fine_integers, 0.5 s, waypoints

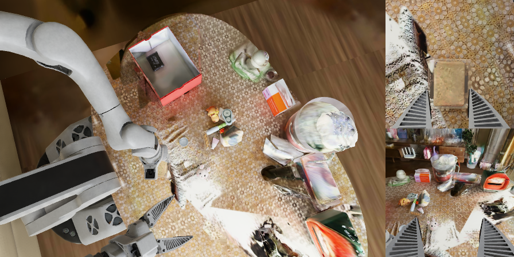R 345 -280 308, 77 -2 -63, -1 -100 2, 119. L 333 -71 50, -5 -10 -99, -90 44 0, 75. Camera 432 -170 1118, 8 14 -99, 90 -44 1
34489,-28008,30815,28165,-29,13357,11909,33336,-7132,5049,16114,-25864,896,7476

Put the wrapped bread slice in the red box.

34489,-28008,30815,28165,-29,13357,11917,32638,-8184,4893,15431,-26129,915,7656
